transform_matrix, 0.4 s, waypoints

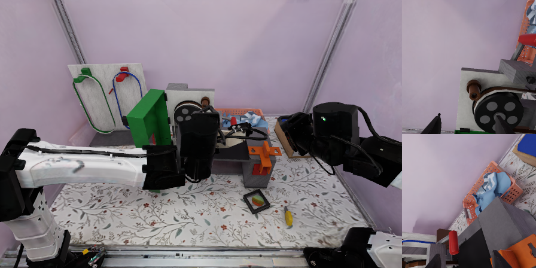R 285 -244 295, 93 18 -31, -17 -56 -81, 49. L 262 -17 341, 98 -18 -2, -3 -10 -99, 56. Camera -174 6 647, 77 1 -64, 0 -100 -1
right matrix: 0.320 -0.165 0.933 0.285 -0.809 -0.560 0.178 -0.244 0.493 -0.812 -0.313 0.295; gripper: 0.049
left matrix: -0.175 -0.035 0.984 0.262 -0.979 -0.104 -0.178 -0.017 0.108 -0.994 -0.016 0.341; gripper: 0.056

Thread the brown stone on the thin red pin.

left matrix: -0.082 -0.006 0.997 0.290 -0.996 0.020 -0.082 -0.007 -0.020 -1.000 -0.007 0.326; gripper: 0.055
